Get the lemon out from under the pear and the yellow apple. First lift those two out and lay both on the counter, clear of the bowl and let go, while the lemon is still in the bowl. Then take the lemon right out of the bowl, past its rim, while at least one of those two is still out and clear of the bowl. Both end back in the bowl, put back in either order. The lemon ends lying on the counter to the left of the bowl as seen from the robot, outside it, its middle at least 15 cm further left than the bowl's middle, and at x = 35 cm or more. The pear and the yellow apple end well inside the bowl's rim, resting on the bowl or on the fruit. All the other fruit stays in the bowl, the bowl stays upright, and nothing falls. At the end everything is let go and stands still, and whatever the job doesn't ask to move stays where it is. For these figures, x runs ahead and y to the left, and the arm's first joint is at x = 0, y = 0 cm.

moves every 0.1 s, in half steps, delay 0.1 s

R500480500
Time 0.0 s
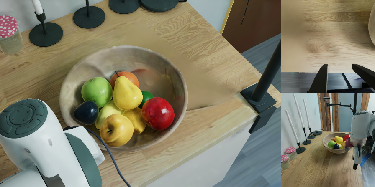C556 R458679305498600500585502553080e525565217

R502458500
R506426502
R510412507
R520406529
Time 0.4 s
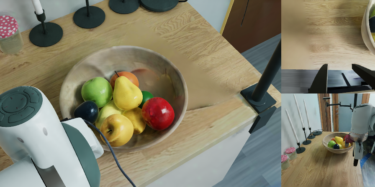C556 R459666306498600501585502553080e527565214

R531404550
R549428581498502498500
R555452593
R556488605
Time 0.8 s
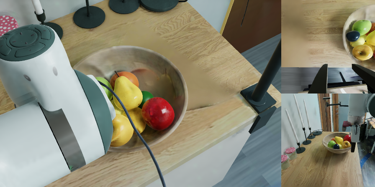C556 R468651320498600500585502552080e527565217

R556496607498502498500
R556500605
R556502605500500496500
R551502595
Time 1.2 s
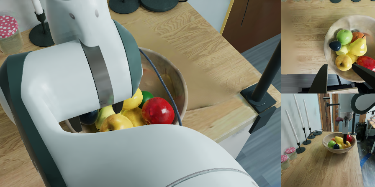C556 R480651343499600500586501551080e523566231

R545502585
R538498570498502500500
R534500562
R523500545
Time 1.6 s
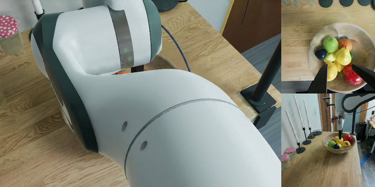C556 R489652359500600500586500550080e521568243

R516500535
R507498516
R502496504
R498498498
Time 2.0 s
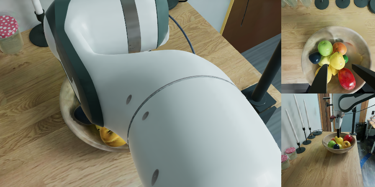C556 R491653363500600499586500550080e520569248

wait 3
R502516500500496500500
R504532502500492500500
R506554504502492500500
R504564504502494500500
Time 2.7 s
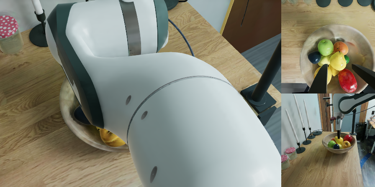C556 R492658363500600499584500554080e520570249

R502558502
R500548502
R500534504
R502528502
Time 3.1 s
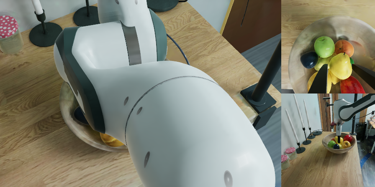C556 R492669363500600500583500555080e519571251

R502516502
R502510502
R500504502500500500460
R500502502500500500460
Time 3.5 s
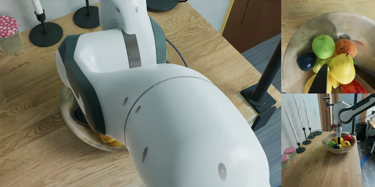C556 R492671363500600500583500555071e519571252

R500500502500500500460
R500500502500500500460
R500500502500500500460
R500500502500500500460
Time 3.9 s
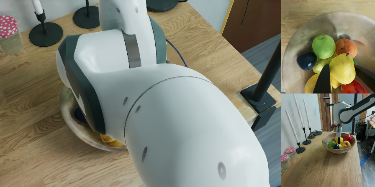C556 R492671363500600500583500555069e519571252

hold
hold
hold
hold
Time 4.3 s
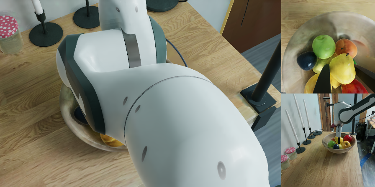C556 R492671363500600500583500555069e519571252

hold
hold
hold
hold
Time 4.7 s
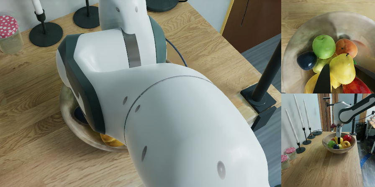C556 R492671363500600500583500555069e519571252

hold
hold
hold
R500484500
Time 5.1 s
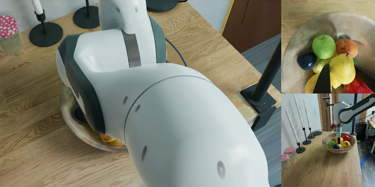C556 R492671363500600500583500555069e519571252

R500466500
R492442494
R485430489
R449436479
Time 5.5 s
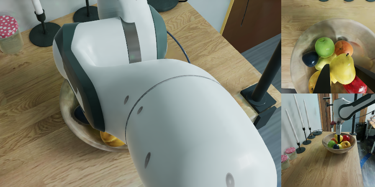C556 R491661363500600500583500555069e519570250

R419448473
R392472464
R388486463
R388498461
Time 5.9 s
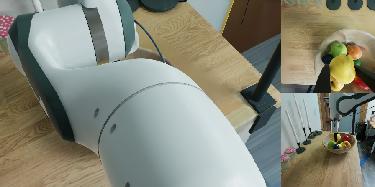C556 R470654356499600500583501555069e516570248

R386504465
R386508465
R386508465
R388522465
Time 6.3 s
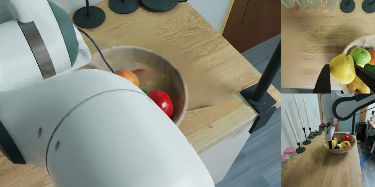C556 R445656348499600499583501555069e510571250

R392534468
R413562477
R431576482
R461582490
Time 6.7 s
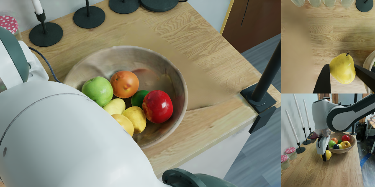C556 R426667342500600499583501555069e504575254

R476578495
R492564500
R498556500
R500542500
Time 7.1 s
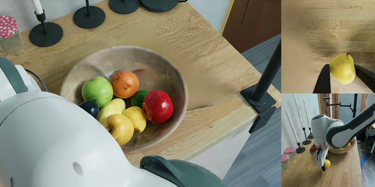C556 R422682341500600499583501555069e500578259

R500532500
R500518500
R500512500
R500506500
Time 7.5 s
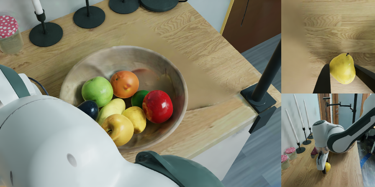C556 R422687341500600499583501555069e499579260

R500506500
R500504500502500500514
R500502500502500500512
R502500500502500498510
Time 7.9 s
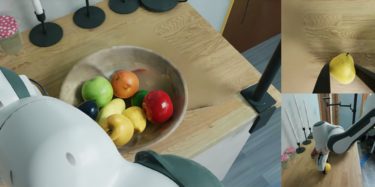C556 R422688341500600499583501555079e499580260

hold
hold
hold
hold
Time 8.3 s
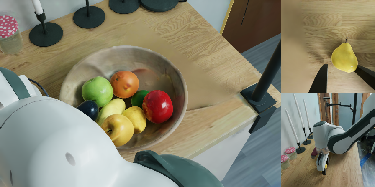C556 R422688341500600500583500555079e499580260

hold
hold
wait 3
R500478500
R500454500
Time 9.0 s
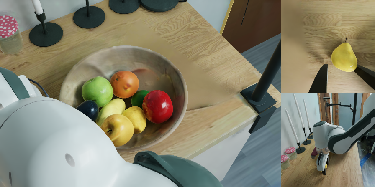C556 R422687341500600500583499555079e499579259

R508422498498504500500
R516408497498506502500
R548408499498524502500
R574414498498538500500
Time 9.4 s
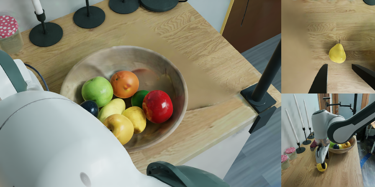C556 R427669341500600500588500547079e504575253

R592440497500544500500
R590460495500548502500
R592484495500548502500
R592488497500546502500
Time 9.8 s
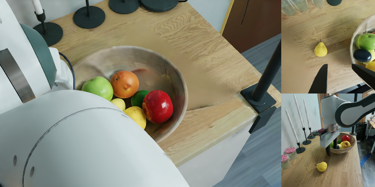C556 R447659341501600500599499513079e513569244

R592490497500548500500
R594490496500548502500
R596488498500544502500
R598490498500540502500
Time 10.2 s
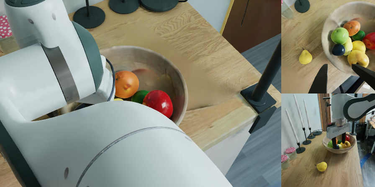C556 R468656341500600500597500478079e520566236

R582490499500530500500
R570494498500520500500
R550494499500510500500
R542496498
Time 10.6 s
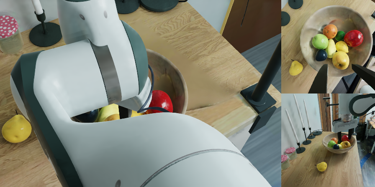C556 R484654341500600500592500461079e524565231

R518498499
R504500500
hold
hold
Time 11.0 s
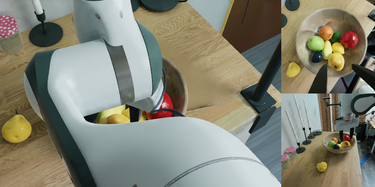C556 R486654341500600500592500462079e525565230

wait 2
R500518502500502500500
R500536502500504500500
R498556502
R498562502500504500500
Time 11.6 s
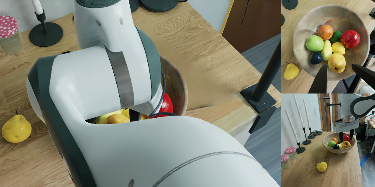C556 R486661341500600499592500460079e524565231

R500556500
R500550500
R498536500
R500528500
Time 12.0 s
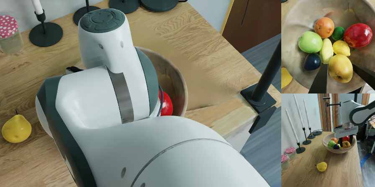C556 R486671341500600499591499459079e523566235

R500516500
R500510498
R500502498502500500460
R500502500502500500460
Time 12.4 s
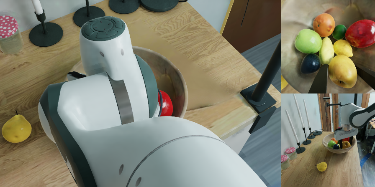C556 R486674341500600500591500459074e523566236

R500500498500500500460
R500500498500500500460
R500500498500500500460
R500500498500500500460
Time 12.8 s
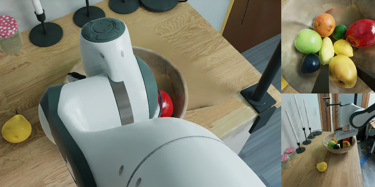C556 R486674341500600500591500459072e523566235

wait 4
R500484498
R500468498
R496442498
R492430498
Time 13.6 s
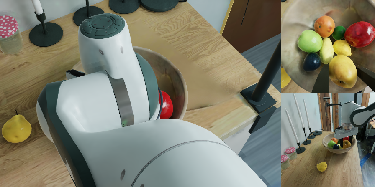C556 R486668341500600500591500459072e523566233

R467426490498492500490
R443428483498484500490
R410450471498478500490
R396470464500474502490
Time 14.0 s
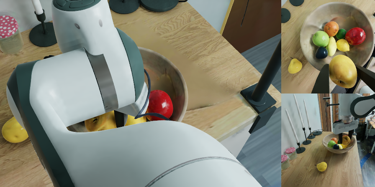C556 R475654337501600500595499469072e523565230

R388494461500470502490
R388504465500468502490
R392528470498468500490
R395544472498470500490
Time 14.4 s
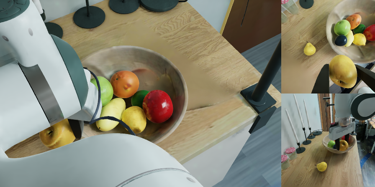C556 R451655328500600500600500493072e519566232

R419566481500474500490
R441576489502478502490
R468580494500486502490
R480576497500490500490
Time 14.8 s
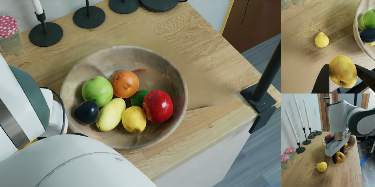C556 R438670324500600500600500509072e513567238

R490562501
R494554502
R498540502
R500532504
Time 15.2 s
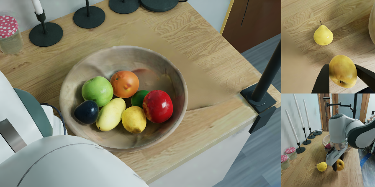C556 R437682323501600500599499512072e510569243

R498518504
R500512504
R500508504
R500508504
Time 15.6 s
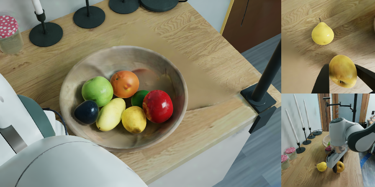C556 R437685323501600500599499512072e510570244

R498504504500500500514
R498500504500500500509
R498500504500500500507
hold
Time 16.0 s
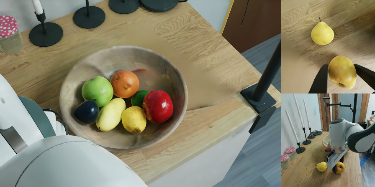C556 R437686324500600500599500512079e509570244

hold
hold
hold
hold
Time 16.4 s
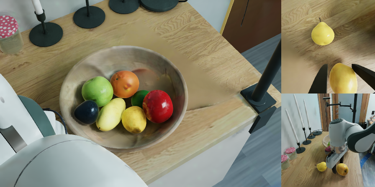C556 R437686324501600500599500512079e509570245

hold
hold
R500480500
R500458500
R506428500500498500500
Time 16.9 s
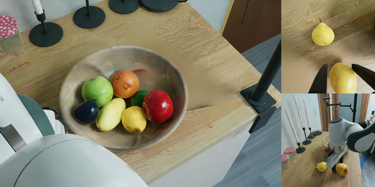C556 R436682324501600500599499512079e510569243

R512414501500496500500
R528412508500478496500
R541416514501460490500
R553438521501456488500
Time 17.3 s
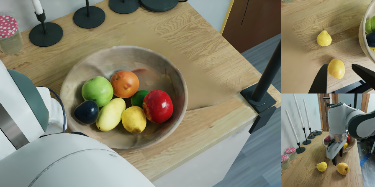C556 R442664326504600501596496528079e514567238

R555456523501456488500
R557476523501456488500
R557480525503456488500
R557486523503456490500
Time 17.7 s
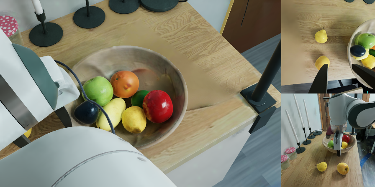C556 R453657332512599505580487558079e517566235

R559492521503456490500
R561498524503456490500
R559500525503456488500
R561502526503456488500
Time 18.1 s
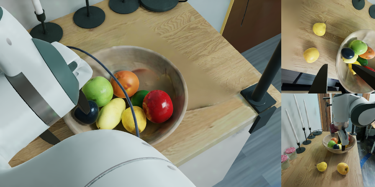C556 R466656337518598511555480581079e520566232

R563502526503454490500
R569500526503456490500
R574500528503456490500
R566502528502464492500
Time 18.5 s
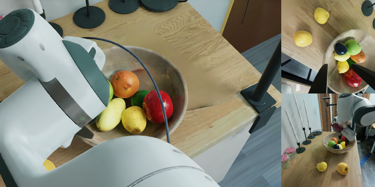C556 R480656343521596519523476594079e523565229

R563502526502474494500
R547500521502486496500
R535500514
R516502505
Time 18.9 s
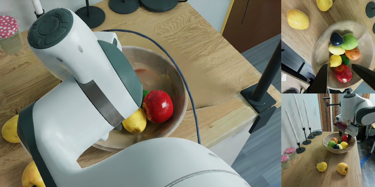C556 R490656348522595523512474596079e525565228

R506502500
hold
hold
hold
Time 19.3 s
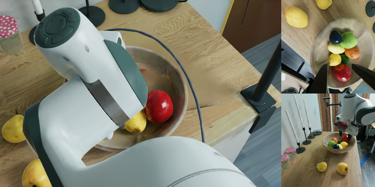C556 R491656348521595523511474596079e525565228

hold
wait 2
R504514504500506504494
R509528511500514506494
R511550515499524510500
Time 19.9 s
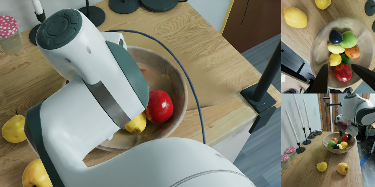C556 R492659348521595522517474595074e525565229

R509562517499530514500
R507562514499520510500
R509558515500508504500
R505548510
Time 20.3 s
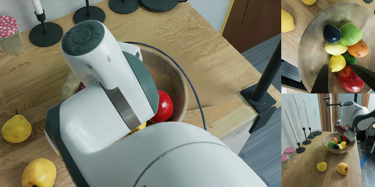C556 R494671351518597519532476592074e523566235

R505542510
R506530508
R506524508
R504518506
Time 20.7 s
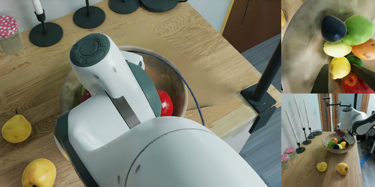C556 R495678353518597519533476592074e522567239

R504514504
R502510504
R502508504
R502506504500500500460
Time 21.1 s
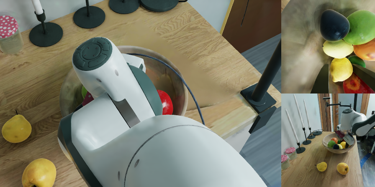C556 R496680353517597519532476592074e521567240

R502504502500500500460
R500502502500500500460
R500502502500500500460
R500502502500500500460
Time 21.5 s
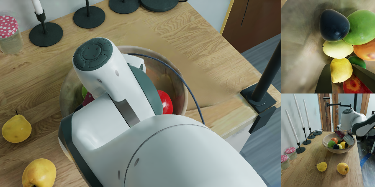C556 R496680353517597519533476591065e522567240

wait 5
R498486496
R494470492
R489440485
R485424481
R471410474498506500490
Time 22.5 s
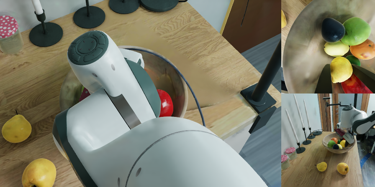C556 R494671352518596520533475591065e523566236

R460406470498510500490
R430412460498514500490
R415424453500516502490
R397456452500518500490
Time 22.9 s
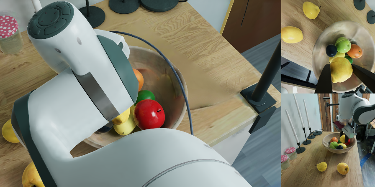C556 R481654344519597518541476588065e523565231

R389478453498520500490
R382502455498520500490
R382512459498522500490
R386514457500522500490
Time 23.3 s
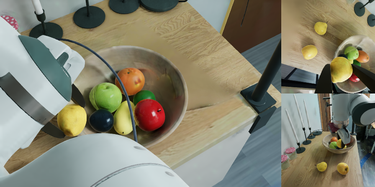C556 R457653335522597515554476581065e517566234

R384514457500522500490
R384512459498522500490
R386512459498520500490
R386518461498520500490
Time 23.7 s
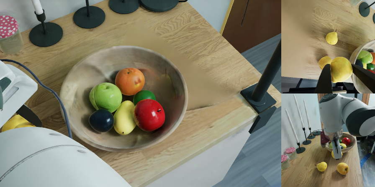C556 R432657326523597511566476571065e507570243

R386524457500518500490
R400538464500516498490
R412548471500514498490
R441558481500510500490
